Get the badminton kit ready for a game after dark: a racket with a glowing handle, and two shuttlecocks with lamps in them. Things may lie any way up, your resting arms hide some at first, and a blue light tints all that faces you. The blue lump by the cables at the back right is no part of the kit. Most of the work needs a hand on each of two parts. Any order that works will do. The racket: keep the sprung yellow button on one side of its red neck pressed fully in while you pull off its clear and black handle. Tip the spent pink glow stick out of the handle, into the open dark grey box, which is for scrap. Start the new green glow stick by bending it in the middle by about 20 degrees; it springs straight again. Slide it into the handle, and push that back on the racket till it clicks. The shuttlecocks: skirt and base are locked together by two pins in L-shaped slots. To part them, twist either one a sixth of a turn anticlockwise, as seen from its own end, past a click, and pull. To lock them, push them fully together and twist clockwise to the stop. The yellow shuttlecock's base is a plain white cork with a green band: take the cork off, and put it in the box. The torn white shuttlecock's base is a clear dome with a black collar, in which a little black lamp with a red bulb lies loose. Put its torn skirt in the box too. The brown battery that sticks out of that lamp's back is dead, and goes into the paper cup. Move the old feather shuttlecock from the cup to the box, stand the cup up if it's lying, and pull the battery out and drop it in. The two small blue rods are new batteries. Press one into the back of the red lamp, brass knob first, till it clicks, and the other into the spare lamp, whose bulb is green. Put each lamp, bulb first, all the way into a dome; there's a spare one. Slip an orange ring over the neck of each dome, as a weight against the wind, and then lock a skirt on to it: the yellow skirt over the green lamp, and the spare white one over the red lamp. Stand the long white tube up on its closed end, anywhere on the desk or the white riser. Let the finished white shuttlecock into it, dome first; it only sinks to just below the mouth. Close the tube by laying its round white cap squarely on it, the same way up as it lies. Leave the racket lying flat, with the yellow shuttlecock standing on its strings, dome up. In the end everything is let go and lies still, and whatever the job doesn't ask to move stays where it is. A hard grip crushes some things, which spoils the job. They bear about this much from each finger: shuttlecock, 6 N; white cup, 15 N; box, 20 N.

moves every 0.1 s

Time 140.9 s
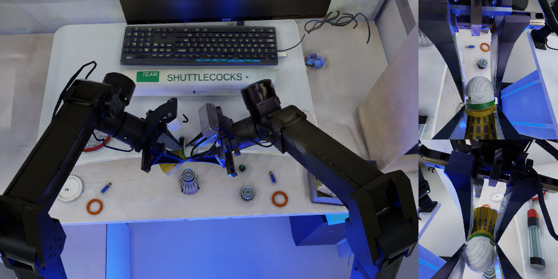C564 R485685328408534479484518597031 L482687328579559482504466406031

R507495501 L490505498
R506496502 L491505499500500503490
R504497502 L492505499499500504490
R502498500 L494504499499500503490
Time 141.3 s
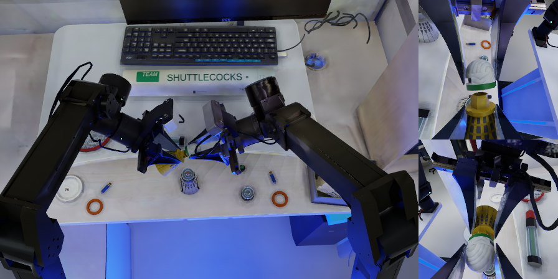C564 R487684329408532479484517597031 L480688328578560483505466406031

R502501500 L497502498
R502502500 L498501499
R502502501 L498501499
R502502501 L498502499
R502502500 L497502499
R502503500 L498501499
R502503501 L498501499
R502503501 L498502499
R501503500 L498502499
R501503500 L498501499
R502503501 L497501499
R502503501 L498502499
R508502501500501497490 L492504498
R514501501500501496490 L486506497
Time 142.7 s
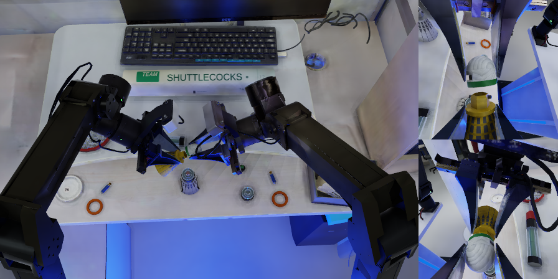C564 R487683329408533479483516597031 L479689327578560482505466406031

R530506500505499489490 L478510494500500503490
R545512500510497483490 L473512493501501504490
R562522497515494474490 L474523488508508514490
R571527494518492468490 L477534483515515523490
